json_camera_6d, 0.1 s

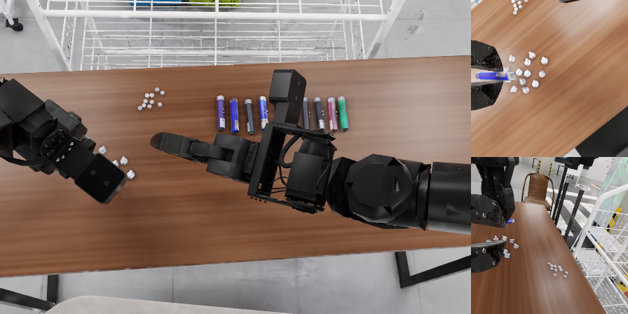R -110 -20 792, -82 -17 55, 51 22 83, 19. L -243 5 823, -1 21 98, -60 78 -17, 13. Camera 901, 5 -34 -94
{"right": {"position": [-0.110, -0.020, 0.792], "rotation": [0.260, -0.962, 0.089, 0.514, 0.215, 0.831], "gripper": 0.019}, "left": {"position": [-0.243, 0.005, 0.823], "rotation": [0.796, 0.593, -0.121, -0.605, 0.777, -0.172], "gripper": 0.013}}

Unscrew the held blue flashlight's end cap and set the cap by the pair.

{"right": {"position": [-0.127, -0.025, 0.792], "rotation": [0.267, -0.959, 0.098, 0.513, 0.228, 0.828], "gripper": 0.020}, "left": {"position": [-0.234, -0.013, 0.825], "rotation": [0.835, 0.527, -0.157, -0.548, 0.821, -0.161], "gripper": 0.000}}
